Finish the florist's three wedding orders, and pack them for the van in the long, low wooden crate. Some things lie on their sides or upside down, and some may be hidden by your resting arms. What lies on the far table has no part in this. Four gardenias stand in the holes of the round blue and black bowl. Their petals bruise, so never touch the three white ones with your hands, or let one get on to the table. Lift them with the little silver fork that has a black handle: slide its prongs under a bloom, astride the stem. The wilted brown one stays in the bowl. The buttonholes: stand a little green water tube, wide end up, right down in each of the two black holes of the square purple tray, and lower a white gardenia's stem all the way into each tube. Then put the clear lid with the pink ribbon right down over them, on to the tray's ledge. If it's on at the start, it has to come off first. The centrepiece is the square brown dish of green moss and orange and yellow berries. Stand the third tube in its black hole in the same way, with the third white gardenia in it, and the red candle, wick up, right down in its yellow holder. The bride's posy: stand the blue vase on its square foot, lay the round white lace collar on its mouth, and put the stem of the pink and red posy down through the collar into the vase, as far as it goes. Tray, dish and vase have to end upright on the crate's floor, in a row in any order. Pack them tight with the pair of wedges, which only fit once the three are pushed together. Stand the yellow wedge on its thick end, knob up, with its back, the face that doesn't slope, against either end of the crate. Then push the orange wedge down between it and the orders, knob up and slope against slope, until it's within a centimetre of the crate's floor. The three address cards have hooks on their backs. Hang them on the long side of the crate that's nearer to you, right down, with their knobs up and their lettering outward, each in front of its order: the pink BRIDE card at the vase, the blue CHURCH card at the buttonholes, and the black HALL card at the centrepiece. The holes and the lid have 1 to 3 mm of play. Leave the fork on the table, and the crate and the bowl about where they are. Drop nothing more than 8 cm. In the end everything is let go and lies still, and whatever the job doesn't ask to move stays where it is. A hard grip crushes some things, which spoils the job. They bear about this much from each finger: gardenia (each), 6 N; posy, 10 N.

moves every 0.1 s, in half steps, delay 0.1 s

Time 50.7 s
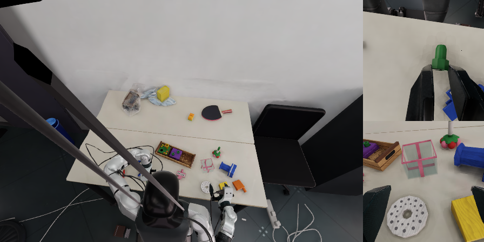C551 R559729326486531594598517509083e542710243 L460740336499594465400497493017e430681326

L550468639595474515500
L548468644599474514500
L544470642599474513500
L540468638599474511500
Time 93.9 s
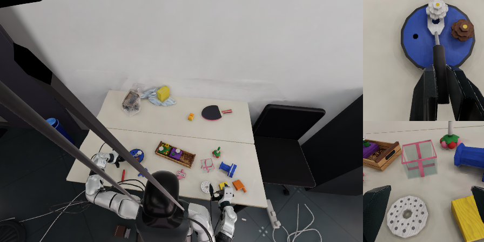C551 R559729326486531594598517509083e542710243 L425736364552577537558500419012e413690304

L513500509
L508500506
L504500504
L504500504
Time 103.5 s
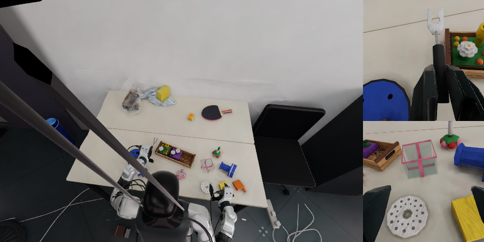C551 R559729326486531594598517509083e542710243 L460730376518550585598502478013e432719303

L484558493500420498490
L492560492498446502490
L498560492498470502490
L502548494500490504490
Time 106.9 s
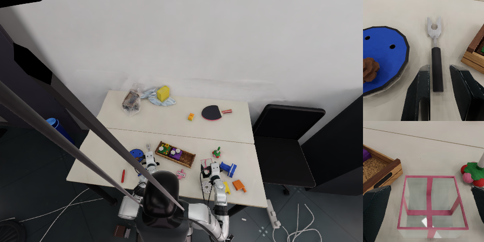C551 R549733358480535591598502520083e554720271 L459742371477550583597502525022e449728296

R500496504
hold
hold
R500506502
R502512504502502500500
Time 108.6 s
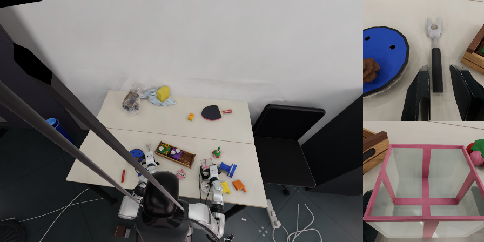C551 R551746360483535592598500518083e550723273 L459741371477550584597501526022e449728296

R494506500
R494502500
R494500502502498502494
R494498502502498502494
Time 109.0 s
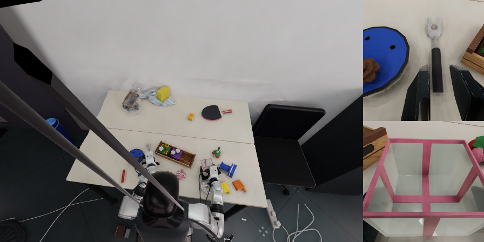C551 R551747360483535592598500518082e549723273 L459741371477550584597501526022e449728296

R494500500502500502488
R494500500500500502488
R496500500500500500488
R496500500500500500488
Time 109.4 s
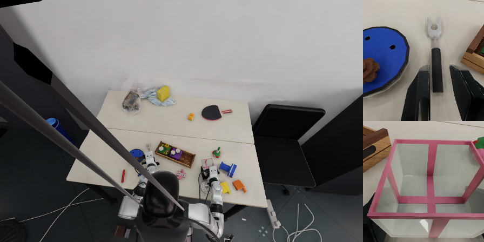C551 R550747360482534592598501519070e549723273 L459741371477550584597501526022e449728296

R498500500500500500494
R498500500500500500494
R498500500500500500494
R500500500500500500504
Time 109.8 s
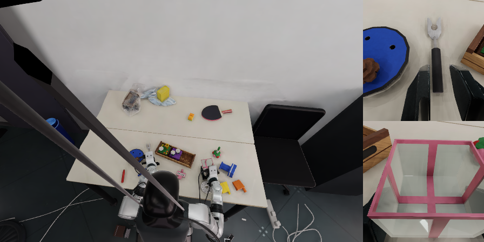C551 R550747360482534592598501519070e549723273 L459741371477550584597501526022e449728296

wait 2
R500478500498498498500
R498458502
R495444510477480483500
R491442519458466470500
R491452517442458459500
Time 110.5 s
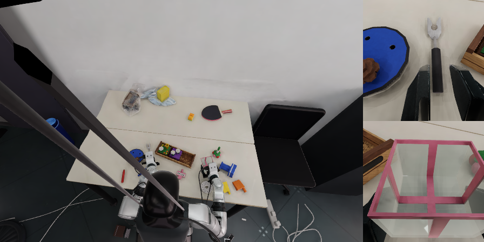C551 R549740362478543588596494526070e554719277 L459741371477550584597501526022e449728296

R490472505432462460500
R502492492428470460500
R511504483428478462500
R517516475430482460500
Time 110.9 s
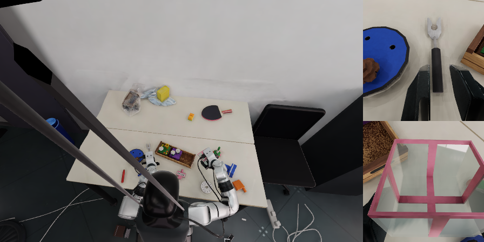C551 R546731365475576560582485554070e564702297 L459741371477550584597501526022e449728296

R523516473431484456500
R526518470433488452500
R530518468435490450500
R528520468437490449500
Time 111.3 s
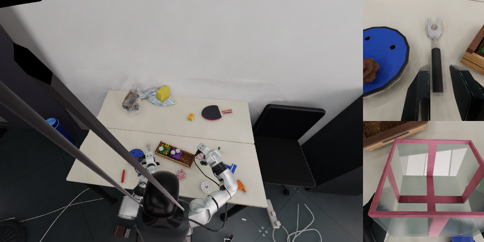C551 R545732362491597523569490572070e560687312 L459741371477550584597501526022e449728296

R530518472441490447500
R529514478451492453500
R529508482460494458500
R524514493476500471500
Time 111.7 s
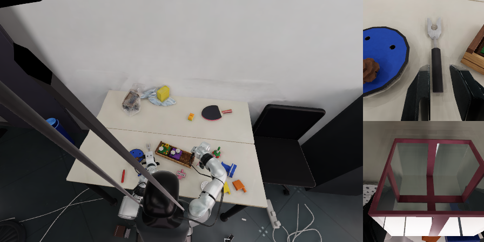C551 R546737356518598488558500581070e548682323 L459741371477550584597501526022e449728296

R520522503491502482500
R517524509500504492500e478506509
R513522511504504496500e484504507
R507512510504506498500
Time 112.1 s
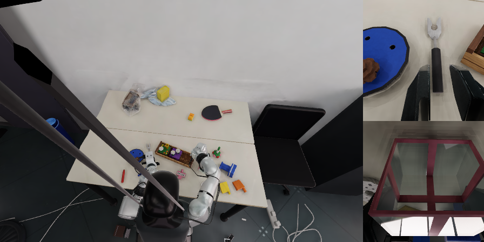C551 R548743354527594478556503582070e543685326 L459741371477550584597501526022e449728296

R507506514508504498500
R509504510506502498500
R506504508
R504502506
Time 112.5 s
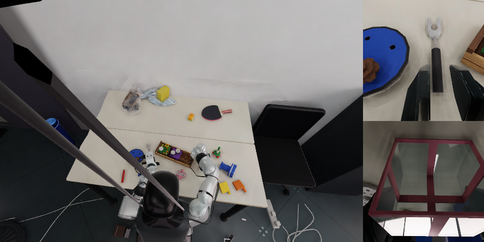C551 R548744355528594479558501581070e541685326 L459741371477550584597501526022e449728296

R506502506
R506502506
R506502506
R504502506
R504502506
R504502506
R506502506
R506502506
R504502504
R504502504
R504502504502500500514 L507480490510520499500
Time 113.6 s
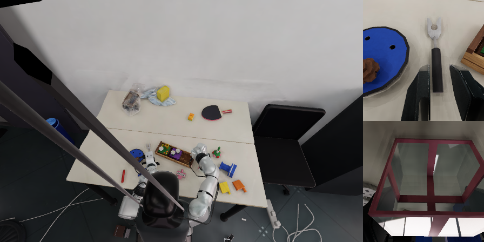C551 R548744355528594480558500581070e541685326 L459741371477550584597501526022e448728295

R506502504502500500513 L515462481520538499500
R502496506513502513508 L530434466532562496500
R499488512526502529500 L544416459536574494500
R492492506528502538500 L540418460532566494500
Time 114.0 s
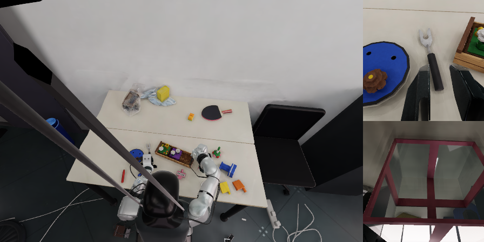C551 R549745355524596482558501582082e544685325 L460735367498539592600501501022e439726290

R482492509528498538500 L532430466526550493500
R481492513526496535500 L517458481514526493500
R481490513526496533500 L506480492508510496500
R483490513524498531500 L500494498
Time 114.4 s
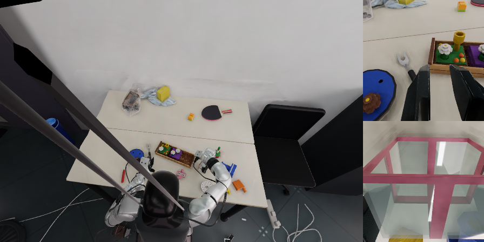C551 R549745355504600496559501581082e555685318 L465725362525527593597500474022e428721284

R485488513524498531500 L496500500
R487486515524498531500 L494502500
R489486515526498531500 L494502500
R487486515526498531500 L494502500e490492503
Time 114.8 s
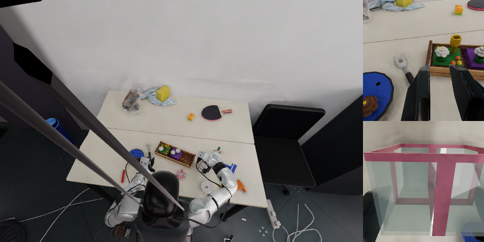C551 R549745355487599508559501581082e561686311 L465724362526525593596499473022e428721284

R487484515526498531500 L496502500e488492505
R487482517526498531500 L500504498
R489482517526500531500
R491482517526500531500
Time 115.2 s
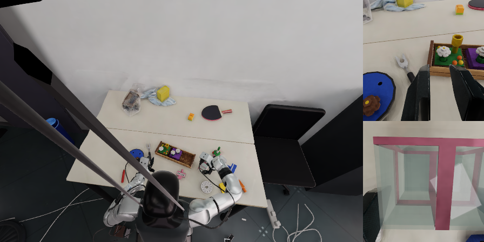C551 R547745355471594519558502581082e566687305 L465724362526525593596500473022e427720284

R495480516526500529500
R497478516526500529500
R497478516526502529500
R497478516526502529500
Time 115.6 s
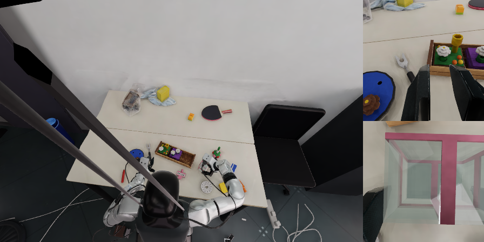C551 R546745355455585529557502582082e568688300 L465724362526526593596499473022e427720284

R499478516526502529500
R501478516526502527500
R503480514524502527500 Le490492507
R499480512521500525500 Le490492507
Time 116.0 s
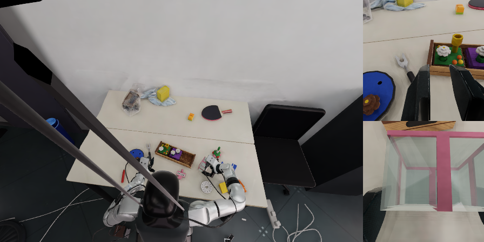C551 R546744356443573539558502582082e569691296 L465724362526526593596500474022e426720284

R501480512521502523500
R503482512519502521500
R503484510519502521500
R505484510517502519500
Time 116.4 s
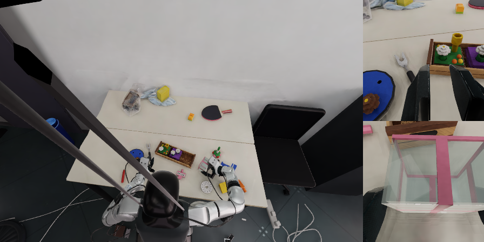C551 R545744357434560545557502582082e568695295 L465725362526526593596499473022e425719284

R506484508517502517500
R506484508513502511500
R506486508506502506500
R506488506
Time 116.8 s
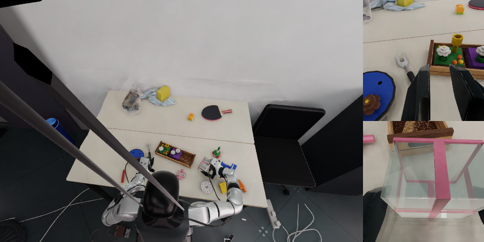C551 R545743357429552549557501582082e567698295 L465724362526526593596499473022e425719284

R504490506
R504490506
R504490506
R504492506
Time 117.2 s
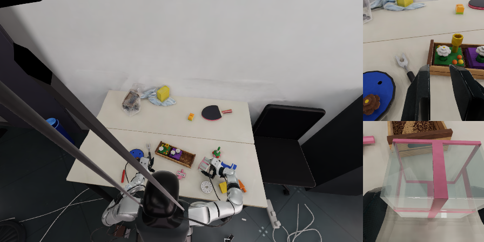C551 R545742358429551549557501582082e567698295 L465724362526526593596500473022e425719284

R504494504
R502496502
hold
hold
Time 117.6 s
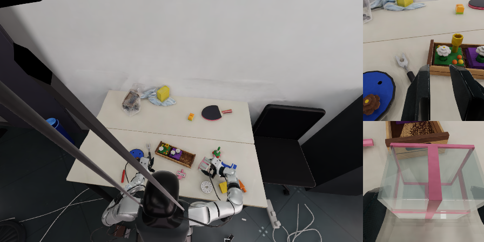C551 R545741358429550550558501582082e567698295 L465724362526526593596500473022e425719284

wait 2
R494504504
R488508507
R486510509
R490512505
R494508502
R496506500
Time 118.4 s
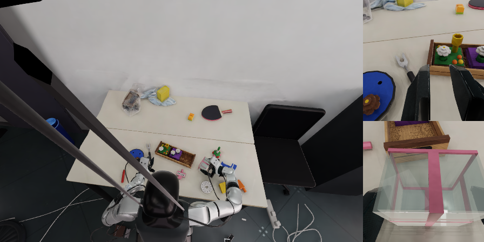C551 R544742359429550550558501582082e567699296 L465724362526526593596500473022e425719284

R498506500500500500494
R498504500500500500494
R498504498500500500488
R498504498500500498488
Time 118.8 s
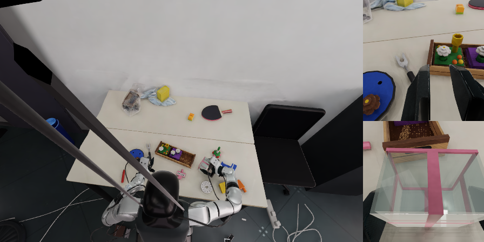C551 R543742360429550550558501581075e567699296 L465724362526526593596500473022e425719284

R498504498500500498488
R500502498500500500488
R500502498500500500494
R500502498500500500494
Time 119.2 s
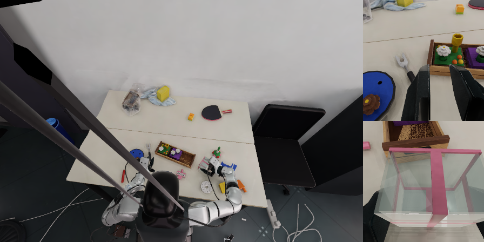C551 R543742360429550550558500581070e567699296 L465724362526526593596500473022e425719284

R502504498498500500494
R502502498498500500504
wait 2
R500484500
R500464500500498498500
R487450511507480480500
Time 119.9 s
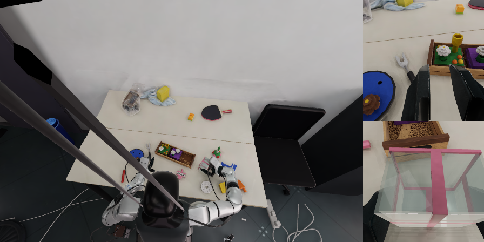C551 R544742359430551550558501581070e567698296 L465724362526526593596500473022e425719284

R471440526516462463500
R462442532521446445500
R461452526520440435500
R457458526520438431500
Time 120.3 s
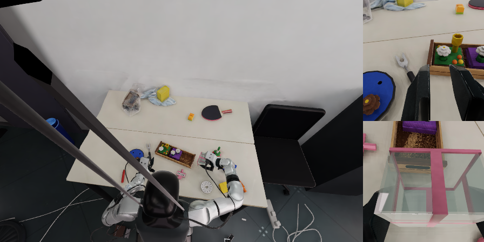C551 R539732363433564538536482592070e567691301 L465724362526526593596500473022e425719284

R451464527520438429500
R441472527520438427500
R440478529522438427500
R434486532524438427500
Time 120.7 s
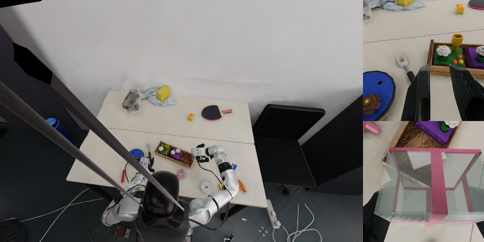C551 R529726368453585525487465593070e561685311 L465724362526526593596500473022e425719284

R434490534524440425500
R432496534526442424500
R432498536530442424500
R434504534530444426500
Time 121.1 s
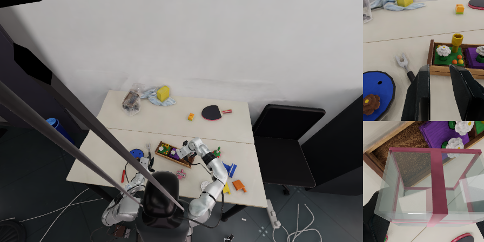C551 R515726373484596525439471574070e548682323 L465724362526526593596500473022e425719284

R432504534532444426500
R444504529528454436500
R455502527527462446500
R475506521518478467500
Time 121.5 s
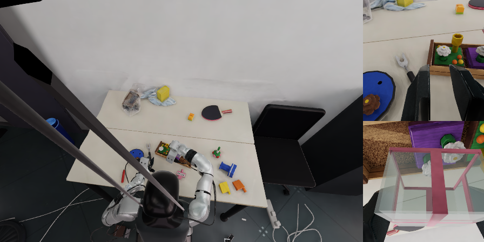C551 R502729376512592538411493545070e533681329 L465724362526526593596500473022e425719284

R487512517513486481500
R495502514510494491500
R494496508506496496500
R494490506
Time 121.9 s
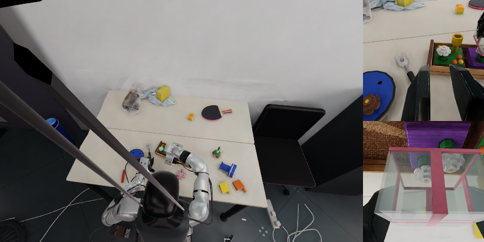C551 R500732378519588544407501538070e527682329 L465724362526526593596500473022e425719284

R494490506
R492490506
R492488506
R494488506
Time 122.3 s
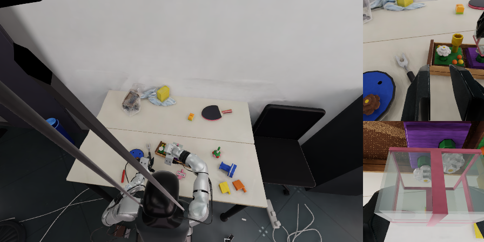C551 R500733378519588544407502538070e527682330 L465724362526526593596500473022e425719284

R496490504
R498494502
hold
hold
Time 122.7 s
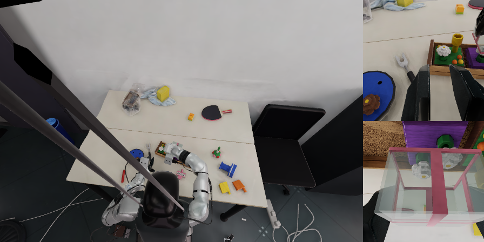C551 R500731379519587545407501537070e527682330 L465724362526526593596500473022e425719284

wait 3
R498506502
R498510502502500500500
R498520502
R502528500
R502534498
R504530500
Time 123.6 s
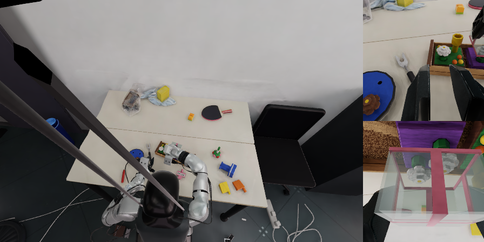C551 R499734379518586547407500536070e526683330 L465724362526526593596500473022e425719284

R504526500
R504522498
R504522498
R504524498
